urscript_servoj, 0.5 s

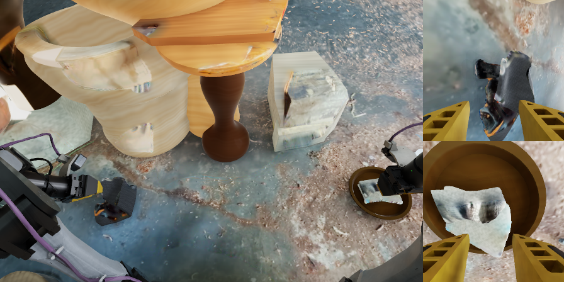R joints -35 107 76 -60 0 -41, 273 -417 63, -1 2 -100, 11 -99 -2, 43. L joints 53 119 85 -75 30 52, 255 430 64, 22 -52 -82, 3 -84 54, 49. Camera -4 13 712, 56 9 -82, 5 -100 -8
servoj([-0.6040, 1.8639, 1.3217, -1.0489, -0.0031, -0.7098]) # right
rq_move(137) # right
servoj([0.9176, 2.0788, 1.4897, -1.3118, 0.5190, 0.9131]) # left
rq_move(120) # left

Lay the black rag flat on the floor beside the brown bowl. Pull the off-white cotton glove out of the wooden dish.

servoj([-0.6068, 1.8752, 1.2804, -0.9888, -0.0039, -0.7146]) # right
rq_move(139) # right
servoj([0.8797, 2.0750, 1.4390, -1.2588, 0.5819, 0.8873]) # left
rq_move(123) # left
